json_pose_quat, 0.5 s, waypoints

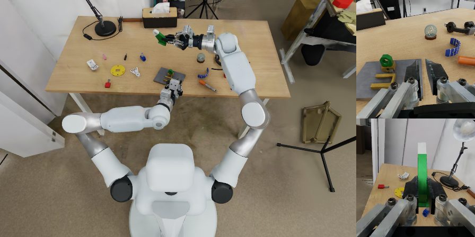R 640 45 261, 24 97 -9, 95 -22 21, 12. L 536 -35 83, 91 -31 -26, -33 -94 -3, 9. Camera -131 -18 877, 48 -1 -88, 0 -100 1
{"right": {"position": [0.640, 0.045, 0.261], "rotation": [0.357, -0.532, -0.514, -0.571], "gripper": 0.012}, "left": {"position": [0.536, -0.035, 0.083], "rotation": [0.089, 0.781, -0.142, 0.601], "gripper": 0.009}}

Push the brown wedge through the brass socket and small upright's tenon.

{"right": {"gripper": 0.000}, "left": {"position": [0.535, -0.023, 0.047], "rotation": [0.084, 0.807, -0.122, 0.571]}}
